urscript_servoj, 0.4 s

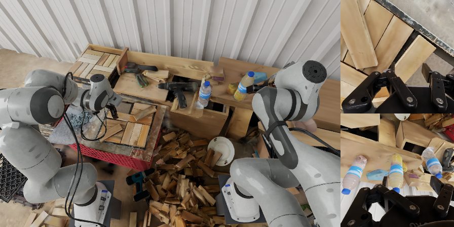R joints -5 -63 -6 -161 -2 126 -6, 348 -441 398, 47 0 -88, 1 100 0, 87. L joints 13 15 -20 -141 13 154 55, 477 308 54, 1 0 -100, 95 30 1, 57. Camera -173 -32 1104, 52 -1 -86, -4 -100 -2
servoj([-0.0848, -1.1050, -0.1027, -2.8091, -0.0331, 2.1937, -0.1081]) # right
rq_move(0) # right
servoj([0.2266, 0.2603, -0.3542, -2.4560, 0.2214, 2.6926, 0.9654]) # left
rq_move(89) # left

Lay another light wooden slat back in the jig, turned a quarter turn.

servoj([0.3420, 0.2846, -0.4572, -2.4403, 0.2947, 2.6798, 1.5467]) # left
rq_move(90) # left
